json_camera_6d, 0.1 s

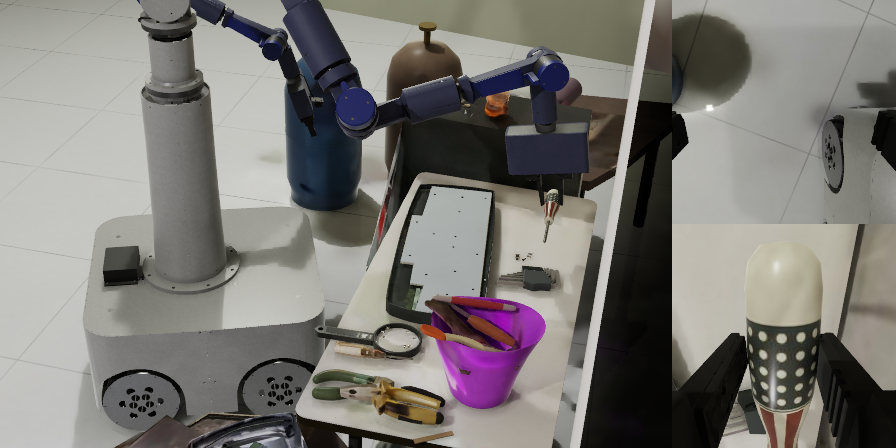R 418 -50 1956, 17 86 48, 95 -2 -31, 29. L -71 -283 2903, 31 80 52, 10 52 -85, 82. Base. Head -56 50. Camera 1105, 0 -85 -53
{"right": {"position": [0.418, -0.050, 1.956], "rotation": [0.262, -0.508, 0.820, 0.950, -0.017, -0.313], "gripper": 0.029}, "left": {"position": [-0.071, -0.283, 2.903], "rotation": [0.947, -0.313, -0.077, 0.102, 0.517, -0.850], "gripper": 0.082}, "base": [0.000, 0.000, 0.000], "head": [-0.983, 0.871]}

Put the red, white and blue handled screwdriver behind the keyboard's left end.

{"right": {"position": [0.431, -0.074, 2.003], "rotation": [0.281, -0.504, 0.817, 0.945, -0.002, -0.327], "gripper": 0.000}, "left": {"position": [-0.071, -0.283, 2.903], "rotation": [0.946, -0.313, -0.077, 0.102, 0.517, -0.850], "gripper": 0.082}, "base": [0.000, 0.000, 0.000], "head": [-0.982, 0.870]}
